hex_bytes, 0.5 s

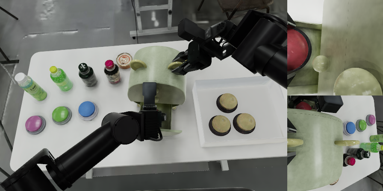R 75 651 416, -64 77 7, 11 0 99, 31. L -18 828 306, 2 90 44, 100 0 -3, 71. Camera 909, -5 90 43, 100 6 0

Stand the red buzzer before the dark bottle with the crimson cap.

7EC7F56328067FD80A98E91A6156057F880580476B
